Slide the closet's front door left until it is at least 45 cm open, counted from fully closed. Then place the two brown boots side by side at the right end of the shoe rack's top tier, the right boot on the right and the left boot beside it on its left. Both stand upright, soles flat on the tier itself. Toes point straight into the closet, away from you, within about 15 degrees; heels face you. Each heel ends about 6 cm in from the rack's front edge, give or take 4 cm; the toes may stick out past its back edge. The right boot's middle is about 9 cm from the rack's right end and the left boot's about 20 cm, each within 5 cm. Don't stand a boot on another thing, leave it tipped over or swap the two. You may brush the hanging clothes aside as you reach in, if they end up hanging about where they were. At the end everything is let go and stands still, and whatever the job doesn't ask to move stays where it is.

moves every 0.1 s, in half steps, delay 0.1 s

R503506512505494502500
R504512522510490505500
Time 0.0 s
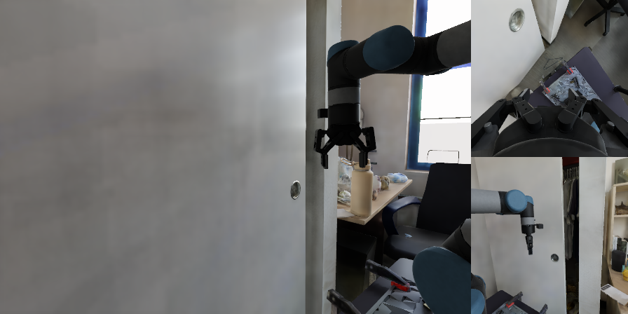C506 R570523400501600498600499491085

R510530554524476512484
R516546580537462518484
R522562610552448523470
R526572632562438527470
R529580644568432531469
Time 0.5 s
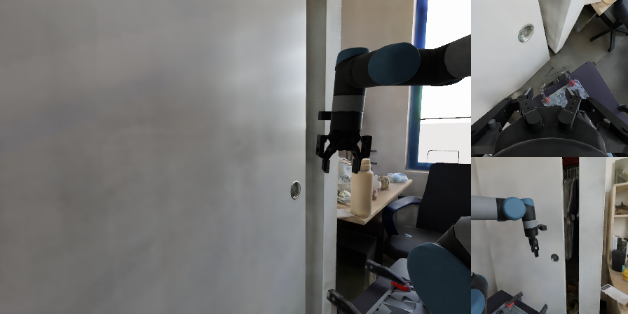C506 R571528409494599511600506506070

R531582651573428532472
R532584653575426533470
R532584653577426532472
R532584653577426532470
R532584653577426532472
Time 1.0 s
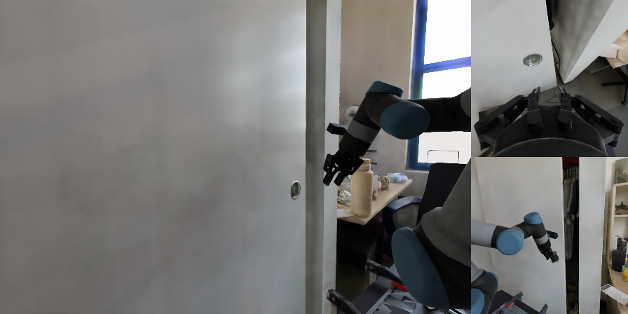C506 R575540432467586539588513545034

R525584645573430532475
R517586637569434533476
R502584615555446530487
R487584598544456530488
R481570572530470522500
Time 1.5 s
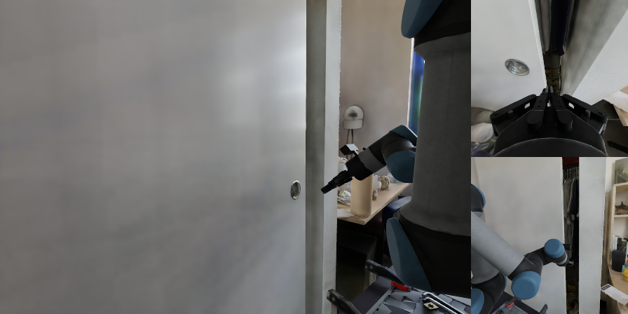C506 R578552454438562549564504576003

R479556551520480518500
R485538532513488512500
R490524517507492506500
R492514507503496503500
R494508502
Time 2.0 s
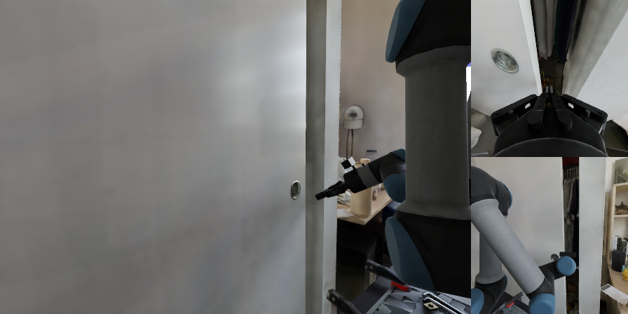C506 R576560462428551548556500583001

R496504500
R497504499
hold
hold
hold
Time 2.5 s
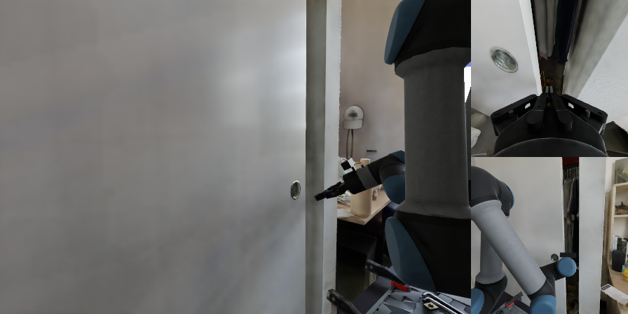C506 R575561462428550548555500584001

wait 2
R488502503
R476504505
R456510513
R439514520499500503499
R438516522
R442514521
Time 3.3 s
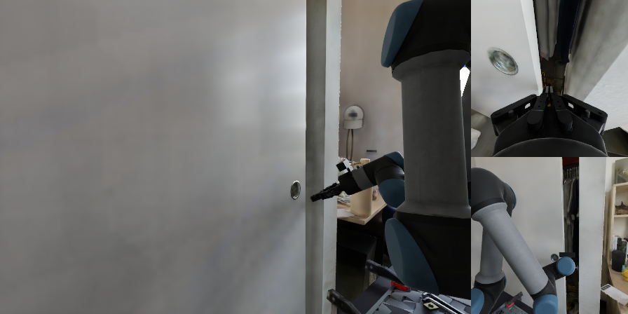C506 R571562463427550547555500584001

R458510512
R469506504
R480504497
R485502495
R488500492
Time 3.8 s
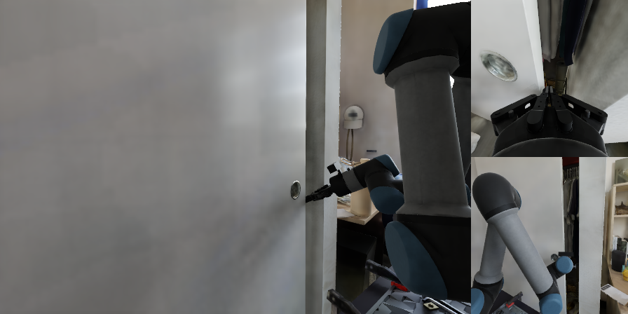C506 R564563464427549547555501584001

R487500490
R481500484
R476500477
R466500468
R458500459
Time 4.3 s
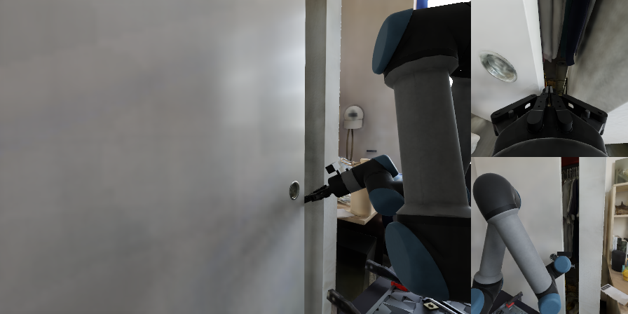C506 R562563462427549548555501584001

R445500447
R434500436
R422500423
R412500414500498500499
R402500403
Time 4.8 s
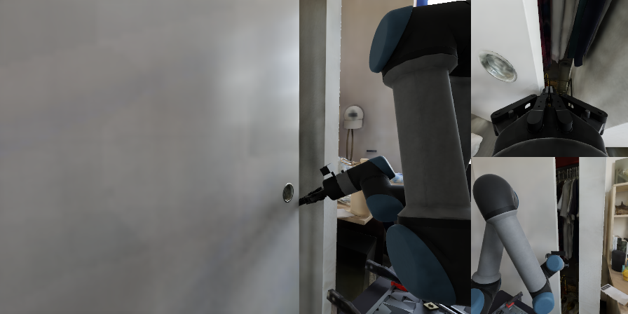C506 R555563455427550548555501583001

R394500395
R390500391
R386500386
R386500384498498501499
R386500384
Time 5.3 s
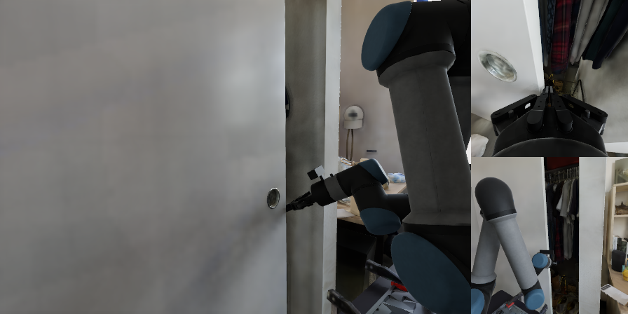C506 R539563440427550547554500584001

R386500384
R386500384
R386500384500498500499
R385500382
R385500382
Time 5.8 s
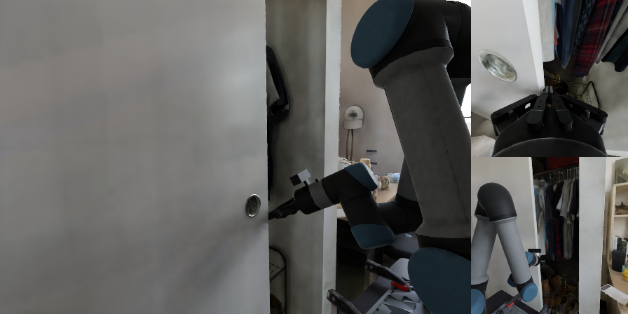C506 R522563424427550547554500584001

R385500382
R385500382
R386500384498498501499
R386500384
R386500384
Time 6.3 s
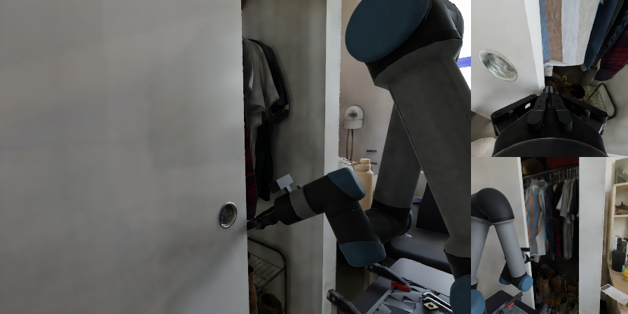C506 R505563407427550546553500585001

R389500387
R390500389
R397500397500498500499
R404502403
R414502413
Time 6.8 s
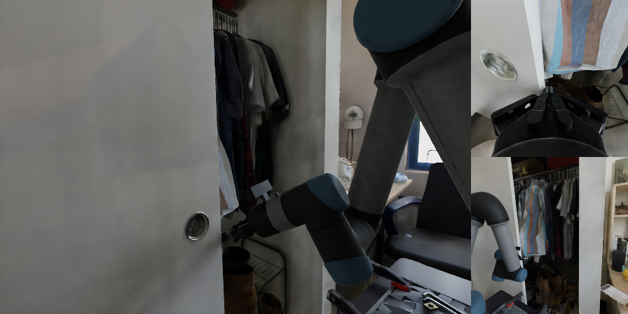C506 R489563391426550546553500585001

R424502422
R442502439
R456500453
R470500469
R482500481
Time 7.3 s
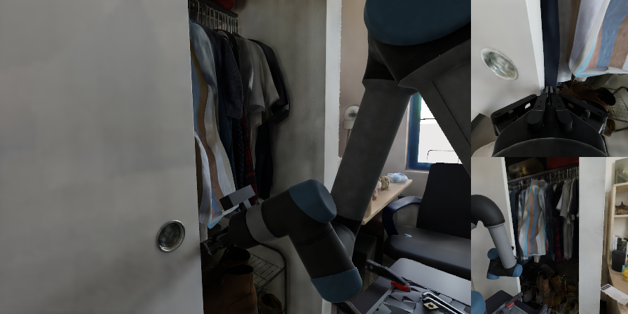C506 R478563380426550545552500585001

R490500491
R494500496
R497500497
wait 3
R505504507
R513506512
R533516534
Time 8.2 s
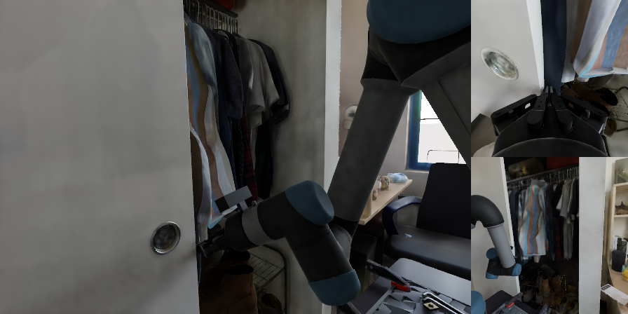C506 R477563378426550545552500585001

R552526557497502499499
R567540590497510497514
R578554616493516494505
R579568641490524491512
R577576659487532490512
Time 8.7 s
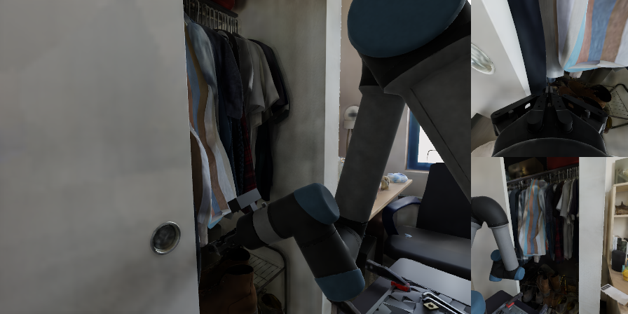C506 R484568388428551546554501584007

R576584670487536488507
R574588677486538486513
R573590680486540486514
R572590682483542485513
R572590682483542485514
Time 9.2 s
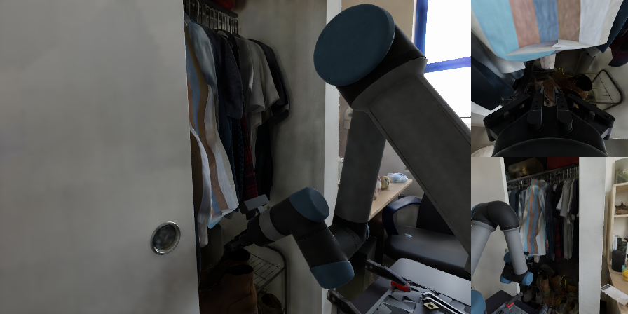C506 R495580412440559554568502573020

R572590682483542485513
R572590678486540486513
R571588676486538486512
R565580659489532489508
R558570643490526491507
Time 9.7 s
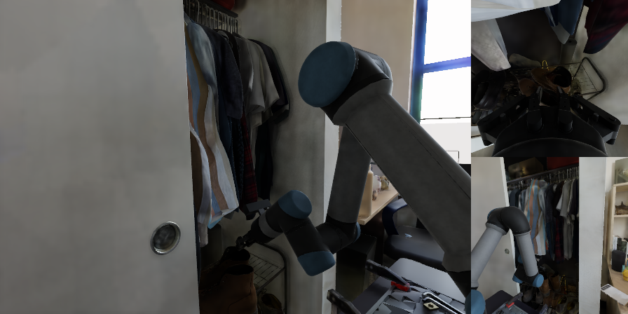C506 R505593438456567560582502558036

R546554611493518494500
R535540583497510497500
R526526554497506499500
R515516533
R510508520
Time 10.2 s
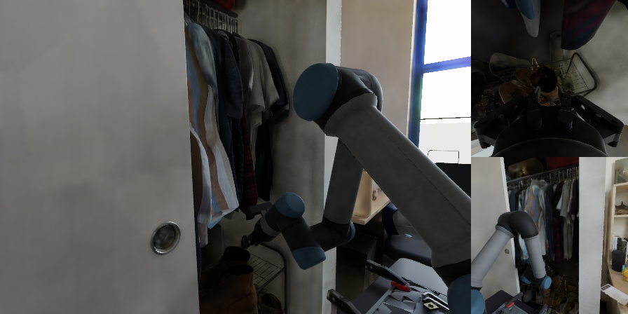C506 R511601453463570561586501551040

R507504512
R506502509
R505502507
R504502505
R503500503
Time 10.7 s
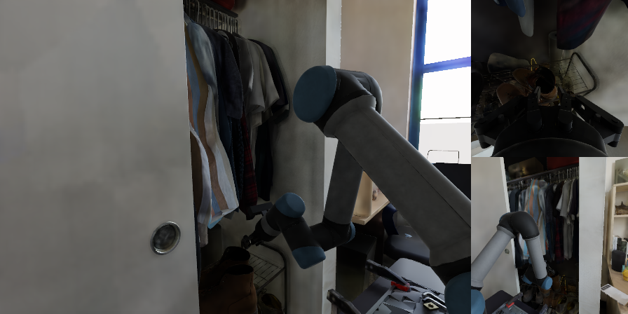C506 R511602455464571561586501550040

hold
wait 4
R497506508
R497514519502502499500
R493534542
R488550563501506497500
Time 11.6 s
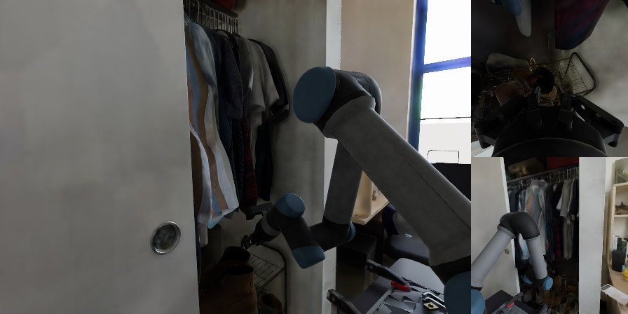C506 R511603456464571561587501550040

R485564572501506497500
R485574577501506497500
R483578567
R481578557
R483572545
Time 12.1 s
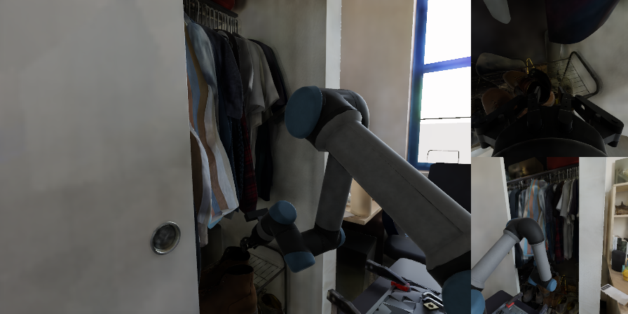C506 R509611466466571562588500548040

R483564539
R487554533
R488544529
R491534521
R493524516
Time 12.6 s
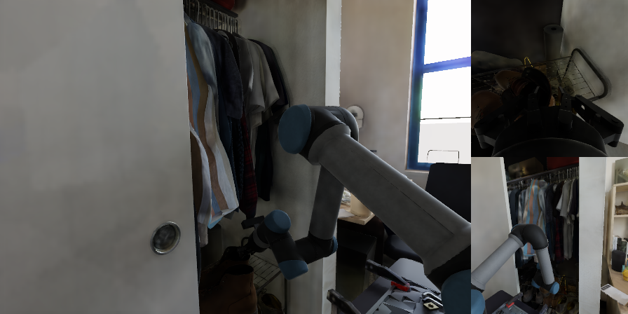C506 R507620471467571562588500548040

R495516510
R498510507
R500506504500500500460
R501506502500500500460
R501504502500500500460
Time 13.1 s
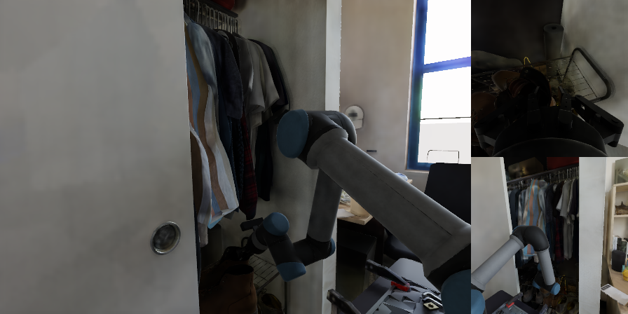C506 R506622473467571562588500548040

hold
R500494500500500500474
R500486500500500500486
R500470500500500500487
R500452500500500500487
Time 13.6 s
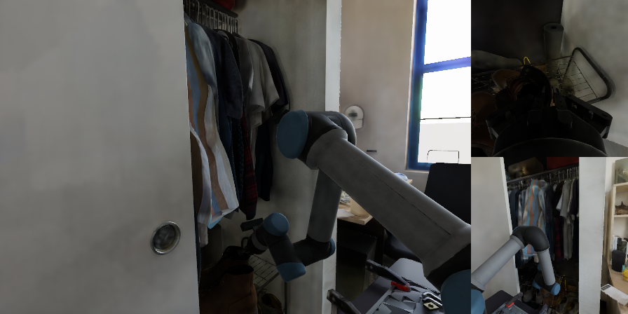C506 R506623473467571562588500548014

R500442500
R498438501
R499448503
R499460503
R499472503
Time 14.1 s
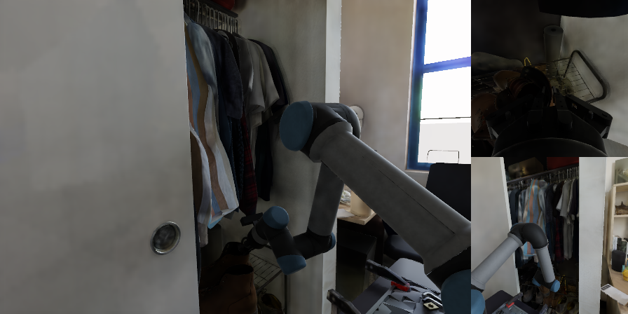C506 R506617473467571562588500548014

R499480503
R499482503
R499486503
R498490501
R498494501
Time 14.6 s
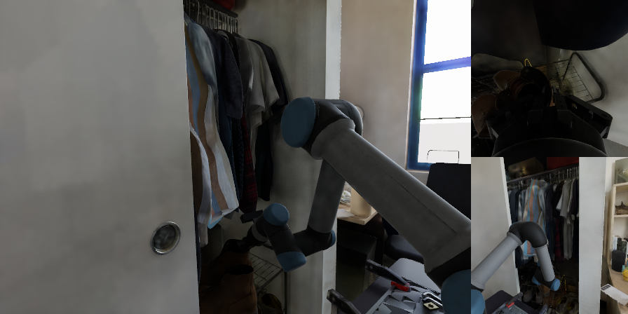C506 R506615473467571562588500548014

hold
hold
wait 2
R507502512500508500490
R516502524500516500490
R537502556500534500490
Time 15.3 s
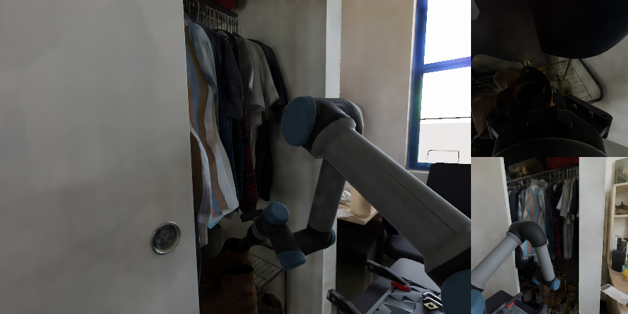C506 R506614474467571563588500547014

R557504585500552500490
R574506611500568500490
R588506631501580502490
R595510637501584502490
R595512639501584502490
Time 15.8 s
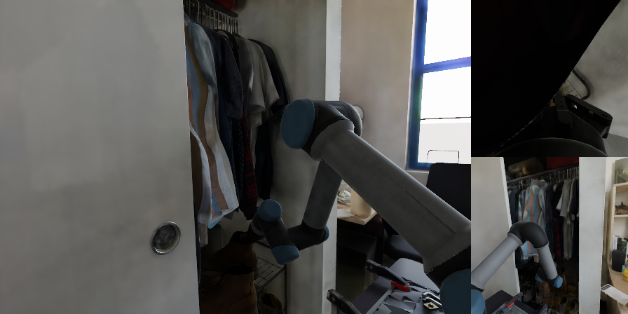C506 R514613486485570570598500522014

R587522623498568501490
R577532607498552501490
R557540581498532501490
R545546560500518500490
R531544540500510500490
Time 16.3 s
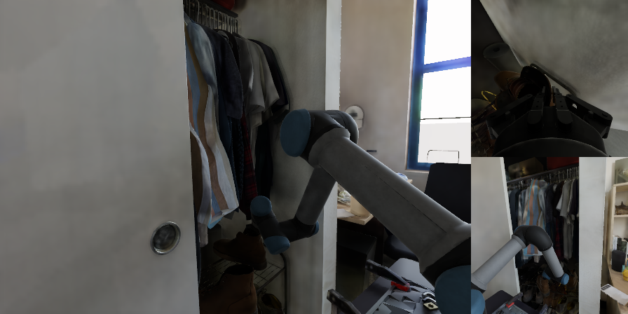C506 R526615504507570571599501489014

R520542524
R512532515
R509524507
R506518504499502498524
R505512502499502498524
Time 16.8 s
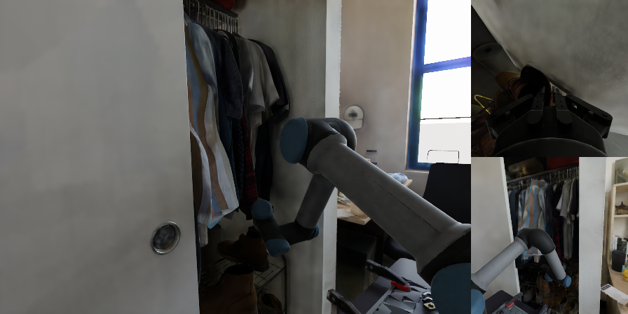C506 R528620508509570571599501487014

R504510500499500498524
R504510500499500498524
R504510499498500501515
R504510499
R502508499
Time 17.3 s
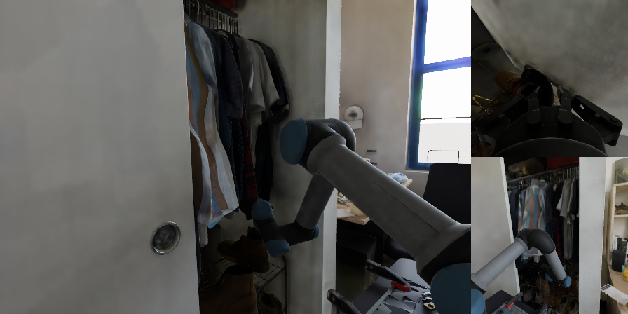C506 R529621508509570571599501486038

R501504497
hold
hold
hold
hold
hold
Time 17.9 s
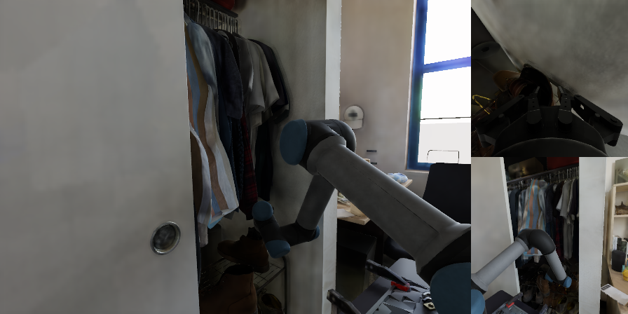C506 R529622508509570570599501486038

R499492496
R498488494
R496472484
R495456476
R490436459
R489420444499496498500
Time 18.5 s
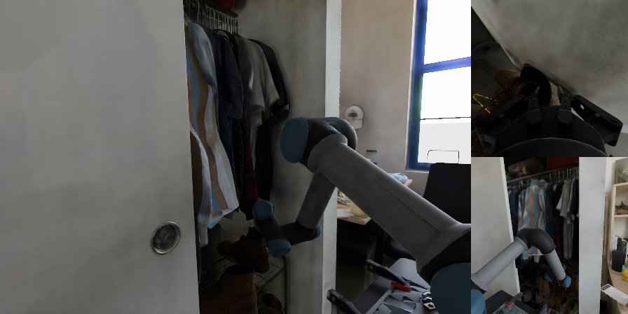C506 R529619506509571570599501486038

R483418419495490498500
R480420394490484497500
R474436364484474498500
R469448340480468497500
R466460322475462497500
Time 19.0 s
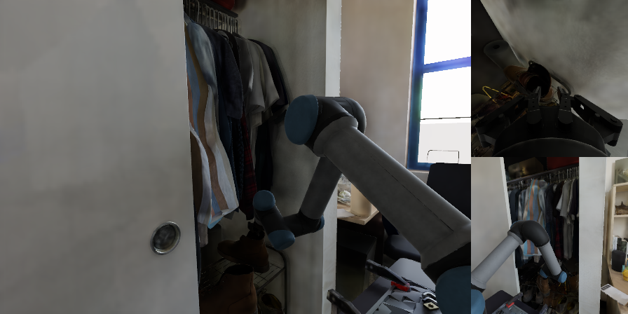C506 R527609493506573568600499492038

R465468312473458496500
R462472306473456496500
R464474304470456495500
R463474302471456496500
R463474302471456496500
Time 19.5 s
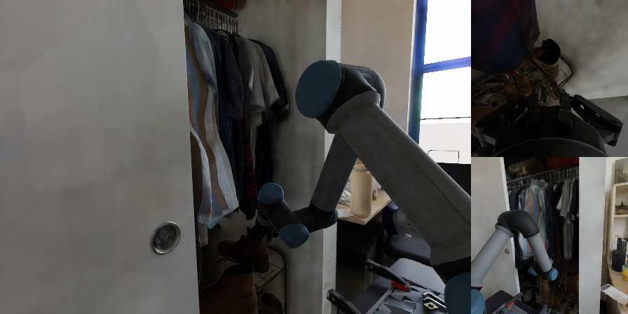C506 R523605466495582556599498512038

R464476306473458496500
R467476311475460497500
R470478331480468497500
R474480351484476498500
R479484388490484497500
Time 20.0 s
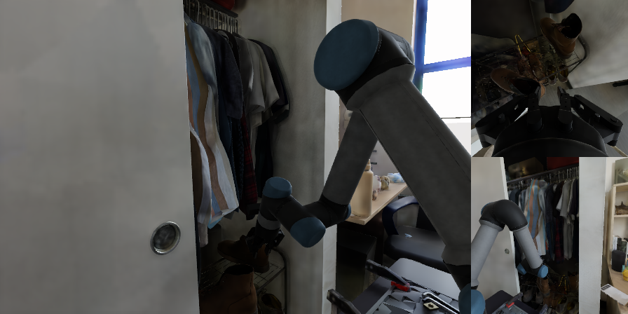C506 R518602438486590542595499532038

R484488416496490500500
R488492449497494499500
R492494469
R493494483
R494494491
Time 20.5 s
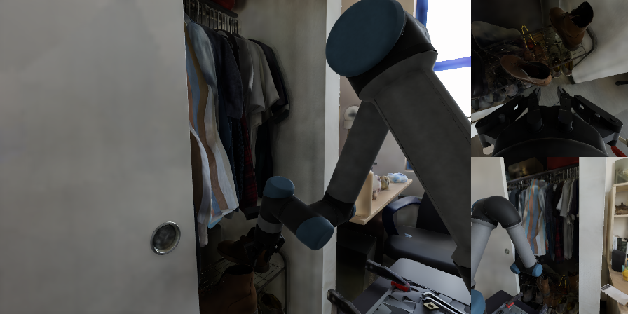C506 R516601426485591538593500537038

R497494497
R497496499
R497496499
hold
hold
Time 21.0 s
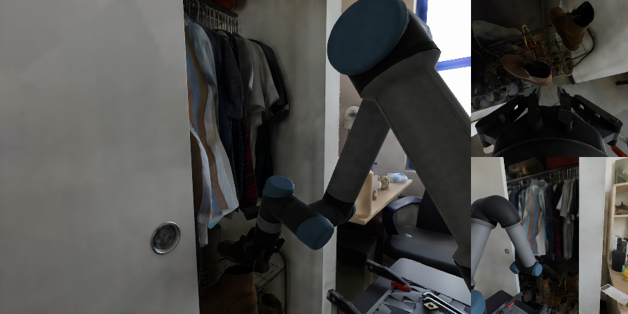C506 R516600425485591538593500538038

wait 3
R494508513501502502500
R488516524501504502500
R474536549501510502500
R463556570501516502500
R464572577501518502500
R465584574501516502500
R474588560500512500500
